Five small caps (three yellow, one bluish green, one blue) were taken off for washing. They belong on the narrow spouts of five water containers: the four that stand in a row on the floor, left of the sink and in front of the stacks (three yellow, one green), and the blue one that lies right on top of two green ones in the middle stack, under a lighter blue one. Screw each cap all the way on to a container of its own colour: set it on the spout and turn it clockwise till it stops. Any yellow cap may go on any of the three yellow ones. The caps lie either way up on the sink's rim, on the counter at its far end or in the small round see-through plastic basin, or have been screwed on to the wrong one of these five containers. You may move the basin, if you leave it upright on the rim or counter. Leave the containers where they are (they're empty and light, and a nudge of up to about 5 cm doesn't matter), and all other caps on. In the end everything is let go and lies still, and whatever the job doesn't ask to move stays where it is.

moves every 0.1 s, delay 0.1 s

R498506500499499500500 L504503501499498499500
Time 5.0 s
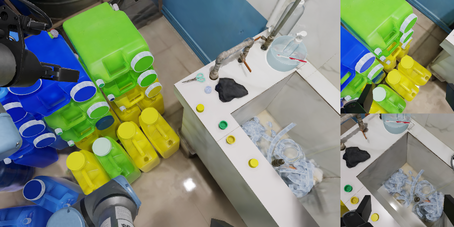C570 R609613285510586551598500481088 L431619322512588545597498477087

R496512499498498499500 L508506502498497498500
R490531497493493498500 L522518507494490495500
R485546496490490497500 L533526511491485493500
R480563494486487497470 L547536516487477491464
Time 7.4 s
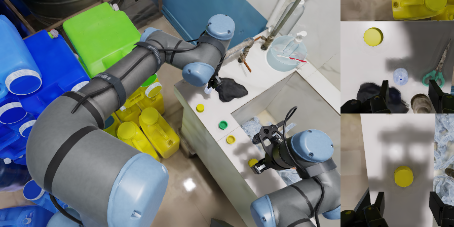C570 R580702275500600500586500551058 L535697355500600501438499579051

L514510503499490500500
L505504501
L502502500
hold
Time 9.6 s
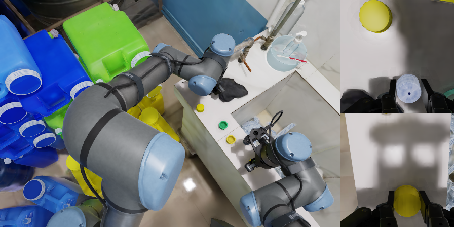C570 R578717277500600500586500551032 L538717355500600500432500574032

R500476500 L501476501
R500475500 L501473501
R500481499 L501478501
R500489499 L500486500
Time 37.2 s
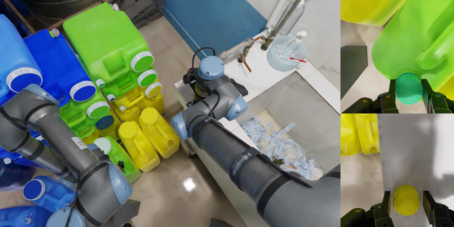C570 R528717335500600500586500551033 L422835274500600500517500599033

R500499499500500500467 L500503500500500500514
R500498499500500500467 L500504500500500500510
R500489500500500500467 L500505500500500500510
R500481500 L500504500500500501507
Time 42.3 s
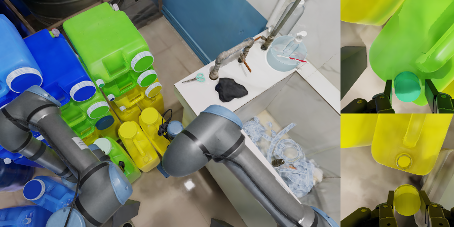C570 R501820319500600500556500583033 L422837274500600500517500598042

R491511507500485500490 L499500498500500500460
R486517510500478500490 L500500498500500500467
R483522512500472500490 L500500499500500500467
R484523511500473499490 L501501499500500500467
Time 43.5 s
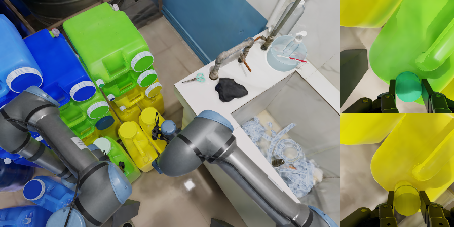C570 R493832325500600500518500598033 L421837274500600500522500598033

hold
hold
hold
R500501500 L500500500500500500514
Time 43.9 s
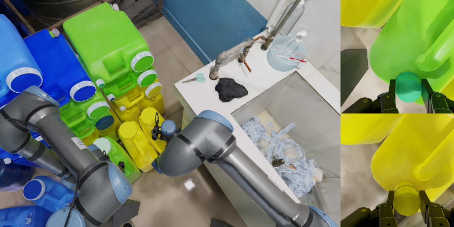C570 R493832325500600500518500598033 L421837274500600500522500598033

R500501500 L500500500500500500507
R501504499 L500500500500500500507
R502507499 L500500500500500500505
R501509499 L500500500500501500460
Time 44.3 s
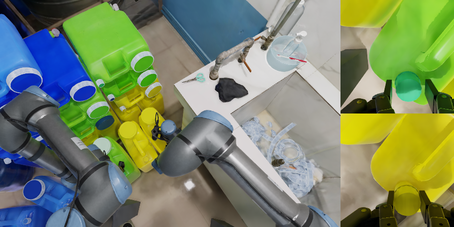C570 R494833324501600500518500598033 L421837274500600500522500598040

R501508499 L500500500500501500460
R501505499500500500514 L500500500500500500460
R500502500500500500510 L500500500500500500467
R500504500499500500510 L500500500500501500467
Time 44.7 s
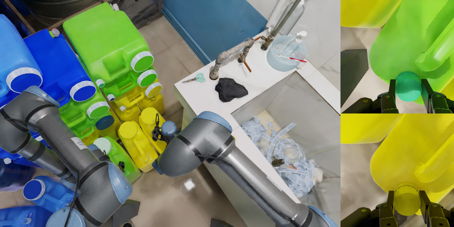C570 R494835324500600500518500598036 L421837274500600500522500598033

R500507500499500500506 L500500500500503500467
R501507500 L500500500500518500490
R501504500 L500500500500532500490
R501502500 L500500500500549500490
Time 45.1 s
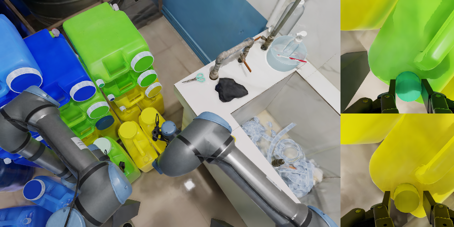C570 R494837324500600499518501598043 L421837274500600500541500591033

L500500500500556500490
L500500500500560500490
L500500500500559500490
L500500500500548500490
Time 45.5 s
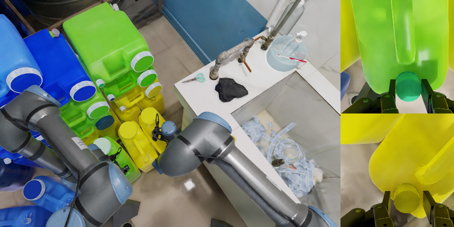C570 R494837324500600499518501598043 L421837275500600500591500541033

L500500500500538500490
L500500500500520500490
L500500500500511500490
hold
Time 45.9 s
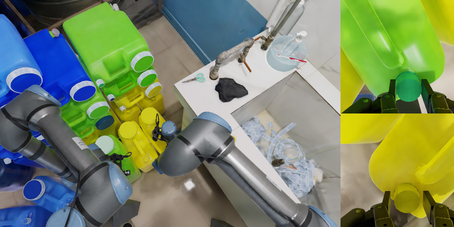C570 R494837324500600499518501598043 L422837275500600500600500508033

hold
hold
hold
R500500500500500500460 L501500500500500500522
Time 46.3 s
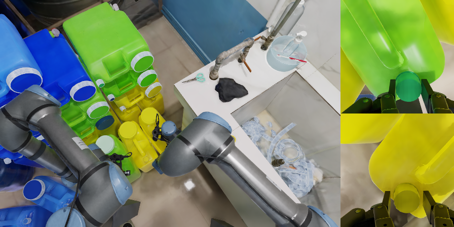C570 R494837324500600499518501598043 L422837275500600500600500507033

R500500500500500500460 L501500500500500500522
R500500500500503500460 L500494500500500500522
R500500500500506500468 L500488500500500500518
R500500500500525500468 L501477500
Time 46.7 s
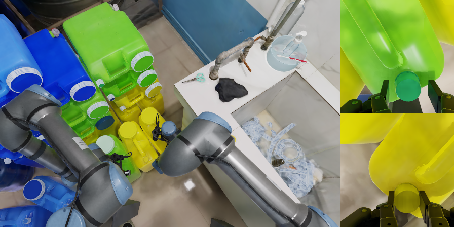C570 R494837324500600499521501598032 L422835275500600500600500507055

R500500500501541500468 L502471500500500499500
R500500500501556500490 L505460502498503495500
R500500500500559500490 L509454504496506491500
R500500499500558500490 L515443506494510486500
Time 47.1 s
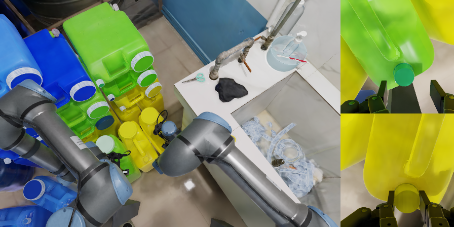C570 R494837325500600500573500568032 L423822276505600498600495504055

R500500499500555500490 L519437506493511483500
R500500499500540499490 L521431508492511479500
R500500499500529500490 L522430508492511476500
R501500500500513500490 L520431510493509474500
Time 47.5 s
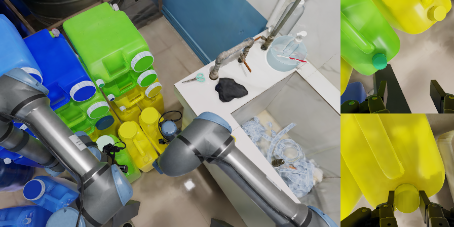C570 R494838324500600500598500519032 L431798278529595486595470491055

R501500500500506500490 L519432510494508473500
L518433511495506472500
L518433511495505472500
L518433511495503471500
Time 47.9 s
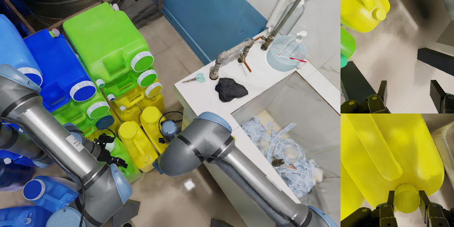C570 R494838325500600500599500514032 L438773282558578476577438486055

L518433511495503472500
L518432511496502472500
L518432511495502472500
L518430511495502473500
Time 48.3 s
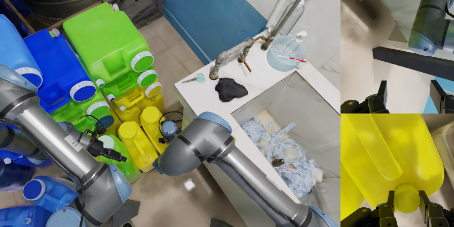C570 R494838324500600500599500514032 L444747286581551471550414488055

L518430511494502473500
L518430511494501474500
L517429512493501474500
L517430512492501475500
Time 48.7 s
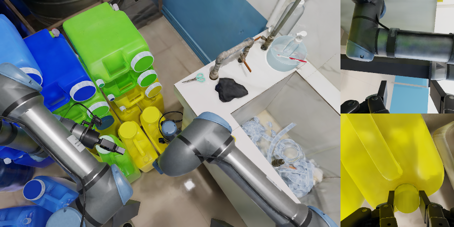C570 R494838324500600500599500514032 L451721290592518466518402494055

L517430513491502476500
L514440512492501479500
L512450510493501482500
L507469506495500489500
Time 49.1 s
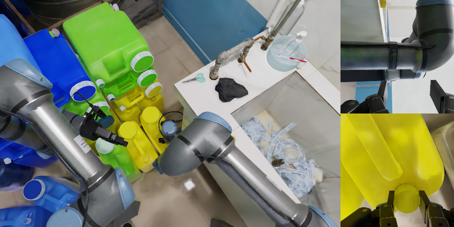C570 R494838324500600500599500514032 L456699295593489464490401504055

L505480504497501493500
L501493502
L501497501
hold
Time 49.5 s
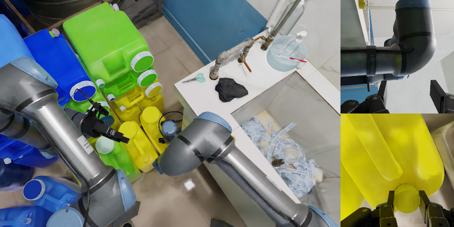C570 R494838324500600500599500514032 L457694296592482464484402506055

hold
R500499500500500500523
R500499500500500500523
R500494500500500500523
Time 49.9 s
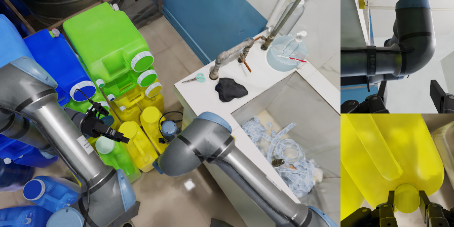C570 R494838324500600500599500514038 L457694296592483464484402506055

R499488500500500500517
R499476500500500500505
R498469500
R497458495500498500500
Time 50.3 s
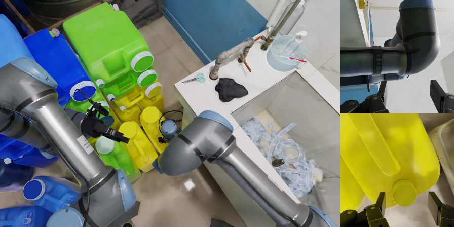C570 R494831324501600499599499514055 L457694296592482464484402506055

R496452490501496500500
R497441483501493500500
R498435481501492500500
R501428478501492500500
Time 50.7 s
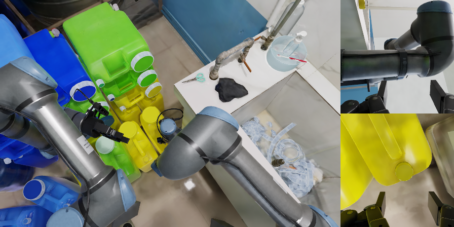C570 R494812318501600500598499520055 L457694296592482464484402506055

R503427478501492500500
R506426478501492500500
R508427479500491501500
R512427479500492501500
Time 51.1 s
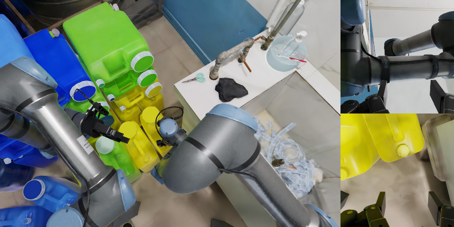C570 R497785310502600501595498530055 L457694296592482464484402506055

R514428479500492501500
R517428479501492500500
R519429480500492500500
R522430481500492500500
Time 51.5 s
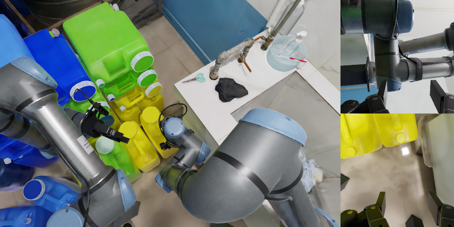C570 R503759303501600501592499540055 L457694296592482464484402506055

R524430481500492500500
R527431481500492501500
R529432481500491501500
R534435482500491501500
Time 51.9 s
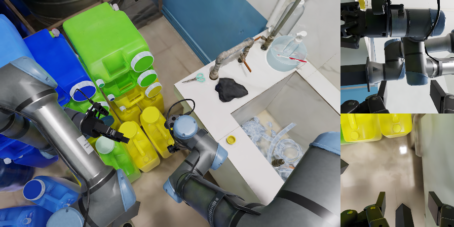C570 R513734296501600500587499549055 L457694296592482464484402506055

R537437483500490500500
R546442489500492500500
R552447493500492500500
R561458502500497501500
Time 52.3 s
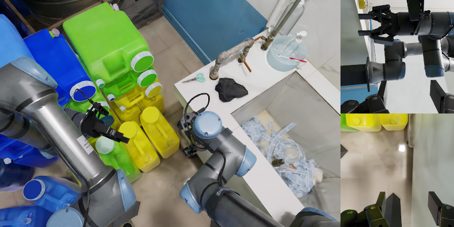C570 R529713292501600500581499558055 L457694296592482464484402506055

R565467509500501501500
R563478514500506500500
R557482515500507500500
R540489511500506500500
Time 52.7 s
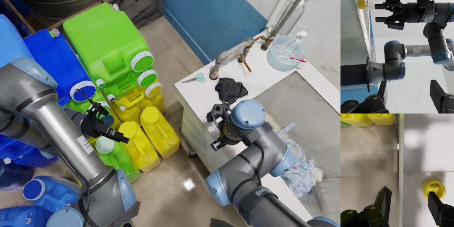C570 R552703296501600499584500554055 L457694296592482464484402506055

R528492508500504501500
R512496503
R506497502
hold
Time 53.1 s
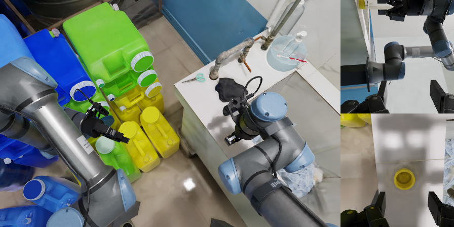C570 R559702298500600499586500551055 L457694296592482464484402506055

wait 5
R499503501
R499505501
R498515502
R498523502
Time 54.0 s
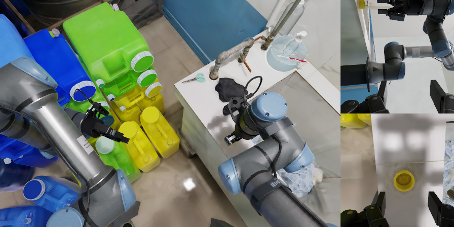C570 R559703298500600500586500551055 L457694296592482464484402506055

R498531503
R498532503
R498526503
R499519502
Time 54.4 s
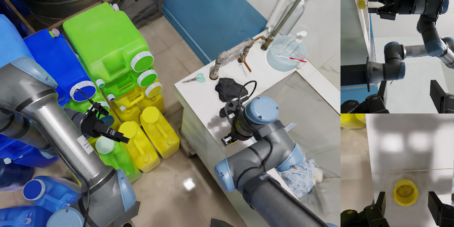C570 R558713300500600500586500551055 L457694296592482464484402506055

R500509500500500500460
R500505499500500500460
R500501499500500499460
R500501500500500499461
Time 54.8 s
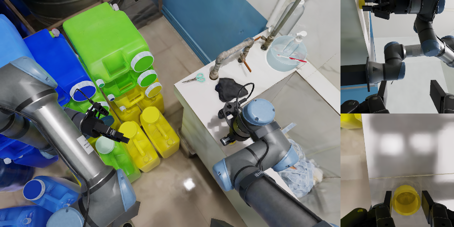C570 R558715300500600500586500552031 L457694296592482464484402506055

R500501499500500500469
R500501499500500500469
R500501499500500500469
hold
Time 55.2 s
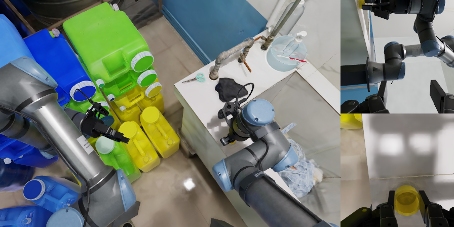C570 R557716300500600500586500552031 L457694296592482464484402506055

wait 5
R501498499
R501496499
R500486500
R500478501
R499474502
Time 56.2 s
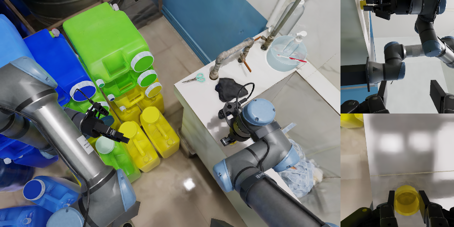C570 R558712300500600500586500552031 L457694296592482464484402506055

R500477501
R500486501
R500492501
R500498501
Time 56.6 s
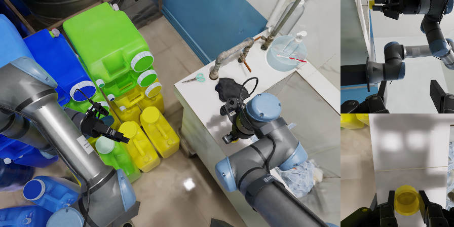C570 R558706300500600500586500552031 L457694296592482464484402506055

hold
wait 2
R494499500501499502490
R489498500503498503490
R470497499508495509490
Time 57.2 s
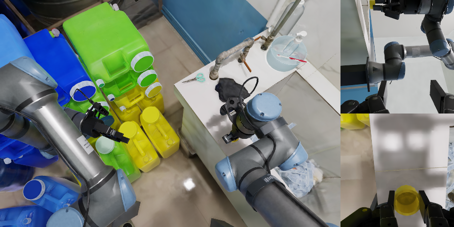C570 R556705300498600501585501552031 L457694296592482464484402506055

R457496498513493514490
R442495497517490519490
R438495498519489521490
R436496498519488521490
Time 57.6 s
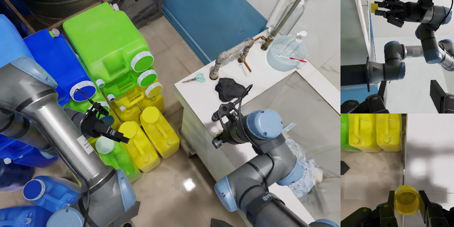C570 R537703299476595519578507562031 L457694296592482464484402506055

R437497499519488522490
R438497497519488521490
R439495496519488521490
R441492494518489521490
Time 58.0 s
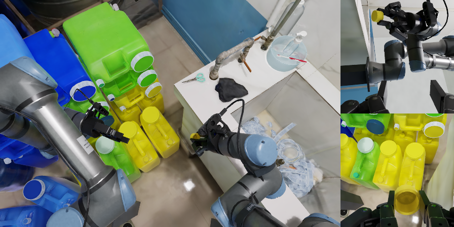C570 R514701299447578535565510575031 L457694296592482464484402506055

R442490493518488521490
R442489490517488521490
R442488489518488521490
R442487490517489521490
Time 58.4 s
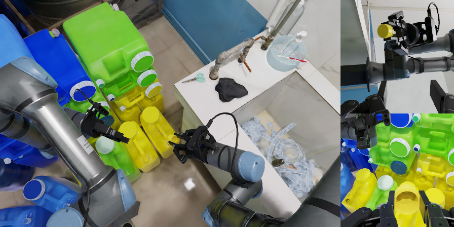C570 R493696295423551540550508586031 L457694296592482464484402506055

R444487490517489521490
R453490492514491518490
R461492493512493515490
R476496496507496509490
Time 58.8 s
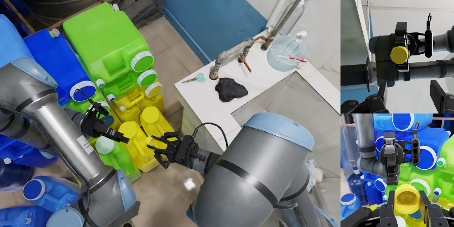C570 R475692292410523537538502592031 L457694296592482464484402506055

R486498498504497505490
R496501499
hold
hold
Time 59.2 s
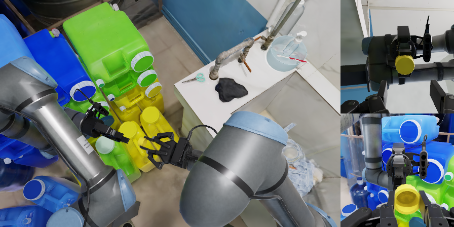C570 R472691292408517535536500593031 L457694296592482464484402506055

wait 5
L502499499
L504499499
L513498497
L519498496
L526496494
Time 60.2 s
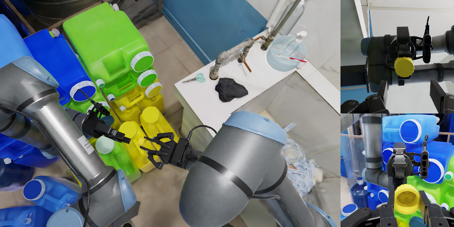C570 R472691292408517535536500593031 L461694295592482464483402507055

L527496493
L527496493
L525496494
L518497496
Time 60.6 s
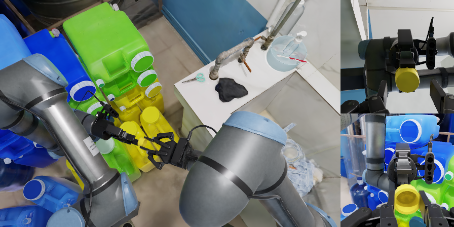C570 R472691292408517535536500593031 L470692293592482464483402507055

L512498497
L505499499500500500460
L502499499500500500460
L500500500500500500460
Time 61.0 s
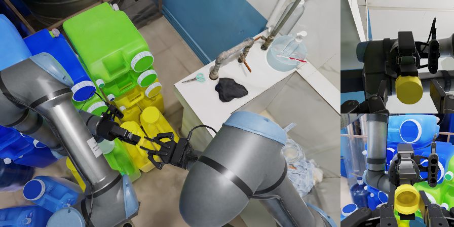C570 R472691292408517535536500593031 L473692292592482464483402507039

L500500500500500500460
R500500500500500500527 L500500500500500500467
R500500500500500500527 L500500500500500500467
R500500500500500500527 L500500500500500500467
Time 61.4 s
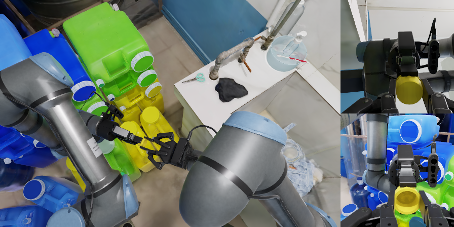C570 R472691292408517535536500593038 L473692292592482464483402507033

R500500500500500500520
R503499499500500500508 L498500501
R505499498 L495501502
R513497495 L489502504
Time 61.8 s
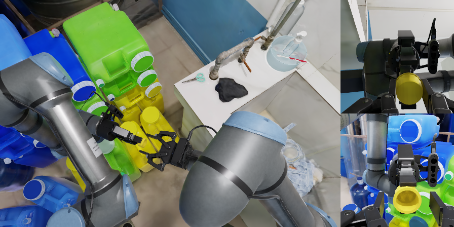C570 R472691291408518535536500593058 L472692292592482464483402507033

R518495493 L485503506
R519495493 L485503506
R516495494 L488503505
R509496497 L493501502
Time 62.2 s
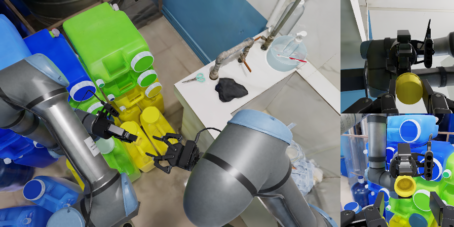C570 R478691289408518535536500593058 L468693294592482464483402507033

R505497498 L496501501
hold
hold
hold
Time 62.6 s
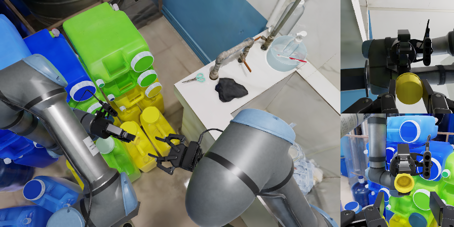C570 R480690288408518535536500593058 L467693295592482464483402507033

hold
L497504498502500502490
L494509496503499503490
L485525489506498509490
L478538483508498514490
L469553478509498520490
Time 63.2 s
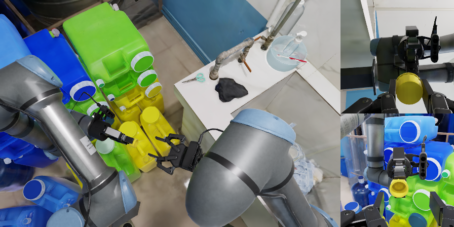C570 R480690288408517535536500593058 L462701291593494465493400500033

L467558477508497522490
L464562477505496524490
L464561477502495525490
L463561477499494526490
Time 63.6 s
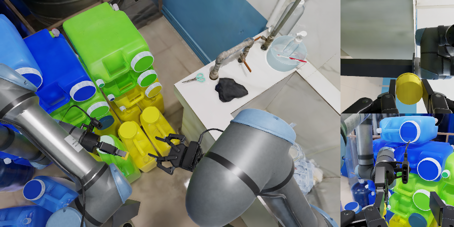C570 R480690288408517535536500593058 L449723282592524469523403494033

L463560477497493527490
L463560476495491528490
L463559476493489528490
L463559476492485528490
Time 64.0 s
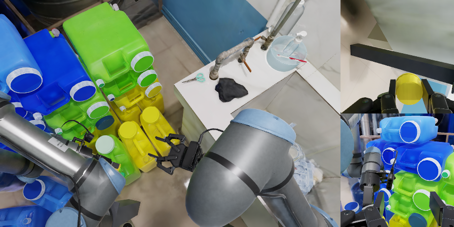C570 R480690289408517535536500593058 L436745273582553476555417504033

L463559476491483528490
L463560476490480528490
L464560477490478527490
L464560479490475527490
